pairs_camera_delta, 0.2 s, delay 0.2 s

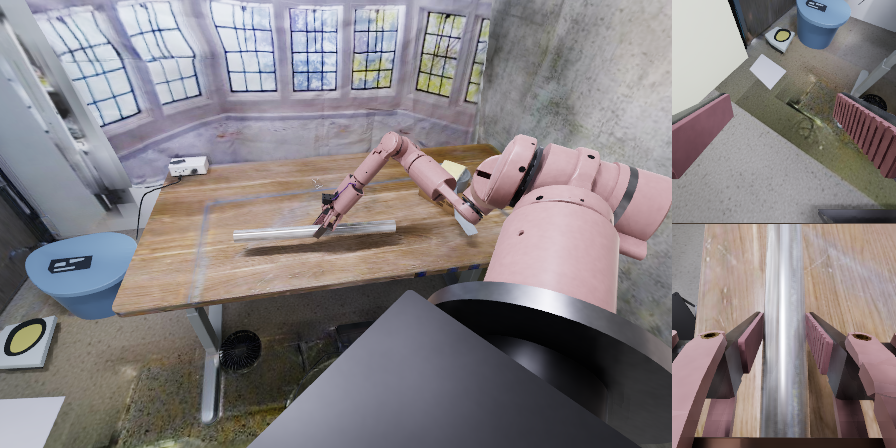R -55 15 952, -58 65 49, -10 -65 75, 37. L -718 534 505, -52 18 84, 71 -46 54, 81. Base. Head -45 41. Camera 724, 0 -75 -66

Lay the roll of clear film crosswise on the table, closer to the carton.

R: position x=+34 y=+24 z=+3 rotation rx=+0.2 ry=-2.1 rz=-2.9 grip=-15 | L: position x=+0 y=+0 z=+0 rotation rx=+0.0 ry=-0.1 rz=+0.0 | base forward=+0 left=+0 turn_left=-0.2 | head pan=+0.1 tilt=+0.0
